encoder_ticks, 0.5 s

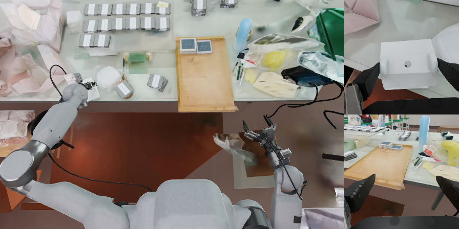R joints -100 61 72 133 39 -31 -25, 425 -331 166, 93 25 -29, 26 -96 2, 100. L joints -48 -25 95 -84 -134 25 -41, 631 510 79, 52 23 -82, 40 -91 0, 90. Camera 64 29 1182, 35 1 -94, 1 -100 -1
913,2748,2865,3558,2497,1690,1765,100,1504,1759,3131,1091,528,2333,1587,90

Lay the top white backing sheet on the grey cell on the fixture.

913,2748,2865,3558,2497,1690,1765,100,1507,1663,3098,1018,389,2181,1395,88
